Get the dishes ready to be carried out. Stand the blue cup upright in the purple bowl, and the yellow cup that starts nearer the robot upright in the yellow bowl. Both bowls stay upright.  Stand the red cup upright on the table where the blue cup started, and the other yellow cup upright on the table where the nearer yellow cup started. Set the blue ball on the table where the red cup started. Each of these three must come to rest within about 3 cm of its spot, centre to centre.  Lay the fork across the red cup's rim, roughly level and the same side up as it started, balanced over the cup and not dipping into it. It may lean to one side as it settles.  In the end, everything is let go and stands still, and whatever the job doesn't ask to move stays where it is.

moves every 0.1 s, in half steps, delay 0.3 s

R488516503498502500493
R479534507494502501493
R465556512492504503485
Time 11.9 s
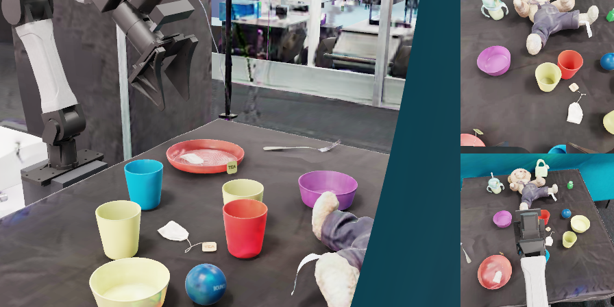C522 R473595545561568460445501416073

R456578515491506507494
R455584513491506507485
R459580511489506507495
R472556503491506505494
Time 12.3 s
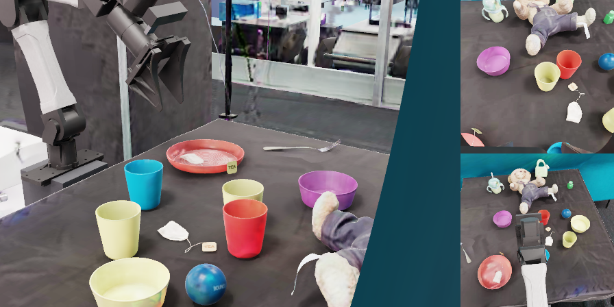C522 R469599547562566457444499417050

R478548501489504505494
R480544498491504505489
R474550503491504507500
R474550503493504507500
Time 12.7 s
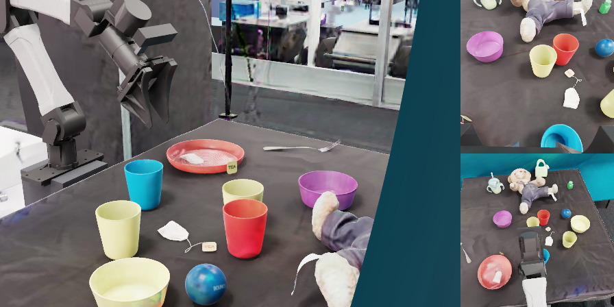C522 R464607549561564453442495418037

R482540502495502507500
R484538502497502506492
R484536502497502506493
R480540504497502508500
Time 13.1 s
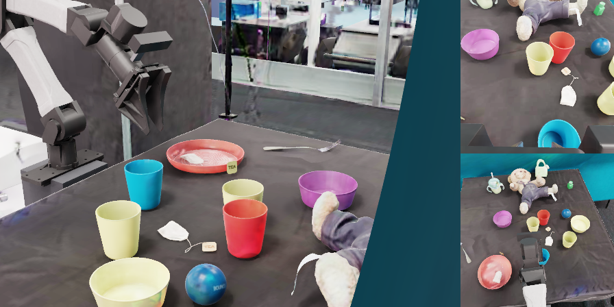C522 R462611549560562450441493420035

R481542506497500510500
R481542506497500510500
R482540504497500508500
R484536504499500508500
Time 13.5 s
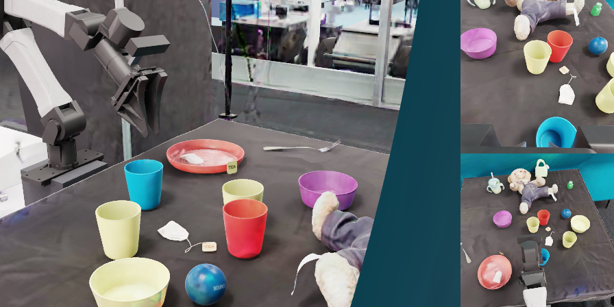C522 R461612549560561449440491420028

R486532504499500508500
R488528501501500508500
R488530503501500510500
R488530503501500510500
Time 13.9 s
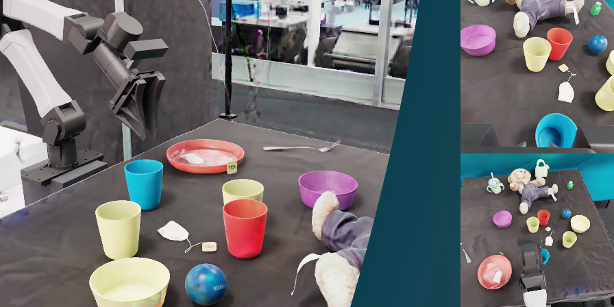C522 R460614550560561448440491420028

R488530503501500510500
R488528503501500508500
R492518503501500506500
R496508500
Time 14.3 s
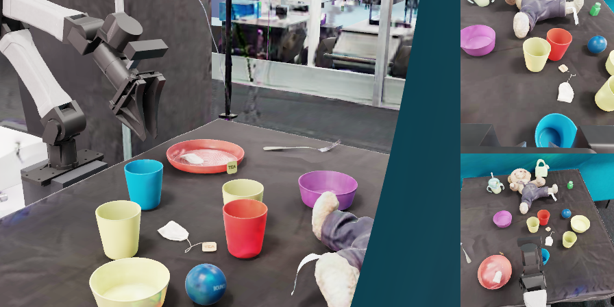C522 R459615550559561448440490420028

hold
hold
hold
R513510490
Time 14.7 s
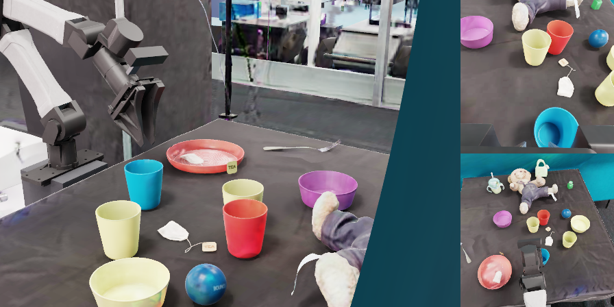C522 R458617550558563448441488420028

R524522483
R533536474
R537542471
R531542476
R526538481
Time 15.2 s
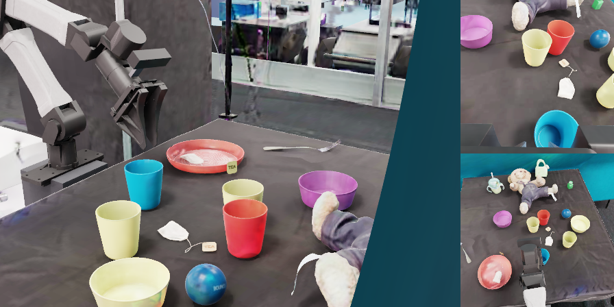C522 R461620548557564448441488420028

R518534486497502494500
R515530488497502494500
R511516489499502494500
R507506491499502494500
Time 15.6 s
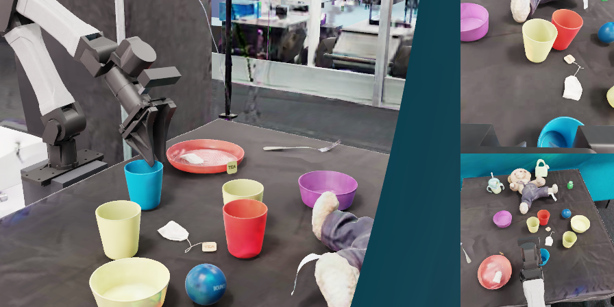C522 R464629547556565449442487420028

R507498493
R503500496
R502504496
R500504498
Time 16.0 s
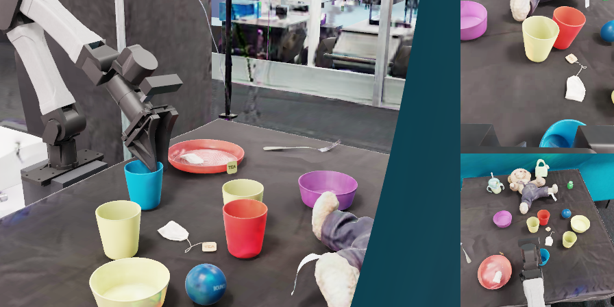C522 R465630546558563448441487420028

R500506498
R498506500
R500504500502500500472
R500502502502500500472
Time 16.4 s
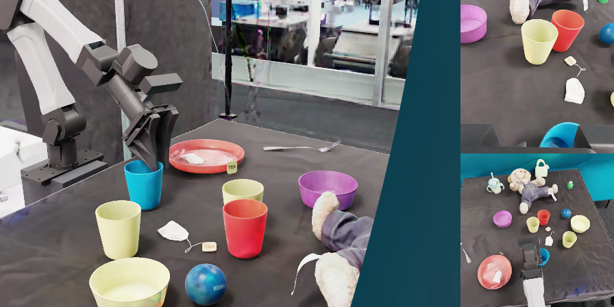C522 R465630545557563447441488420028

R502500502500500500486
R500500502500498500494
R500500502500498500494
R500500502500498500494
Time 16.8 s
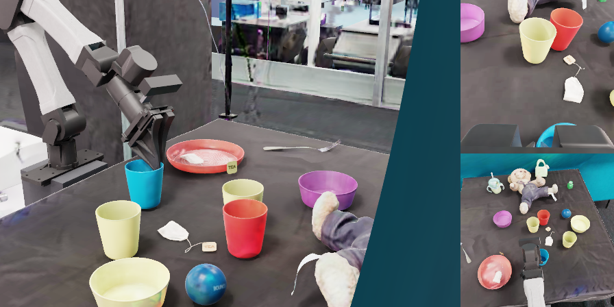C522 R465631545557563447440488421006

R500480502
R500458502
R500436502
R502416502
R502428502
R497454504
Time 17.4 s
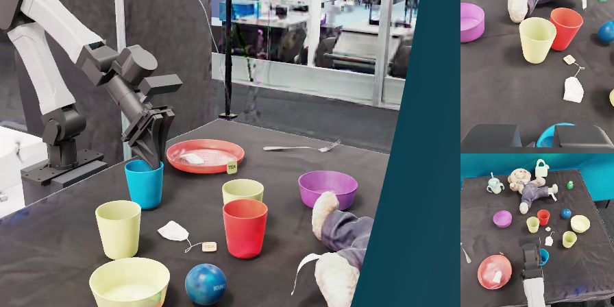C522 R465629545557564448441487421006

R491480507
R491488507
R495482505
R497480504
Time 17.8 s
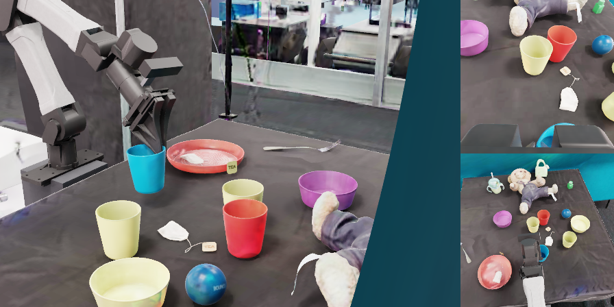C522 R466622544558562447440488421006

R498478502
R502480500
R502488500
hold
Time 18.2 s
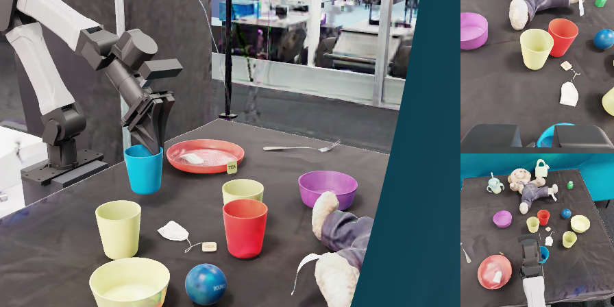C522 R465622545557564448441488420006

hold
hold
hold
hold
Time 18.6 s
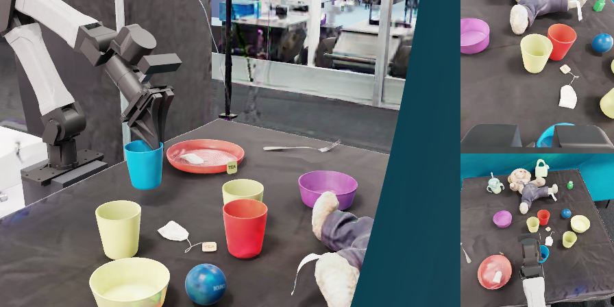C522 R465620545557563448441488420006

R526496501500498500494
R551492502500494500494
R575490501500492500494
R587494502500492500494
R591494499500494498494
R596490497498496496494
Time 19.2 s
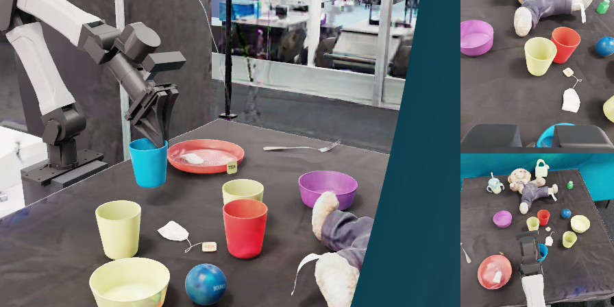C522 R470619546559564451444488418006

R598484492497498492494
R602482490495498493494
R600482490495498491494
R602486492495498493494
